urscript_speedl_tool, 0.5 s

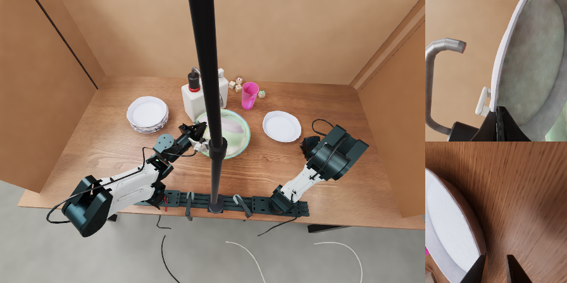R 447 838 461, -15 75 64, 16 66 -74, 16. L -27 641 440, 69 -7 72, 30 93 -20, 4. Camera 878, 1 87 49, 100 -1 0

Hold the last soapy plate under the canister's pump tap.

speedl(in_tool([0.000, 0.006, 0.011, 0.01, 0.00, 0.01]), a=5) # right
rq_move(210) # right
speedl(in_tool([0.007, -0.008, -0.002, 0.02, 0.02, 0.13]), a=5) # left
rq_move(255) # left
